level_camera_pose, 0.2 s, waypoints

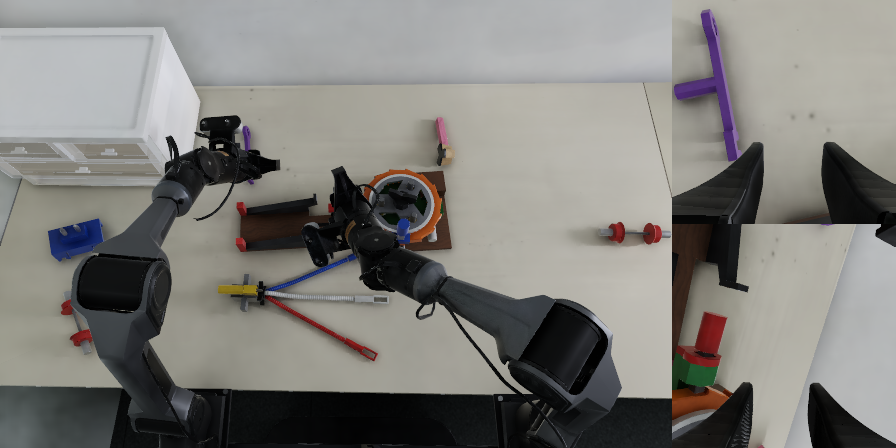R -21 813 375, -25 64 73, -26 -77 58, 28. L -201 878 485, 24 83 51, 97 -21 -10, 30. Camera 989, -4 93 37, 100 4 0
R495703344475564573474423558028 L450720371524583551597479490030

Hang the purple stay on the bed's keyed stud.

R496696343464557574460419543029 L444728375512578562598482503029
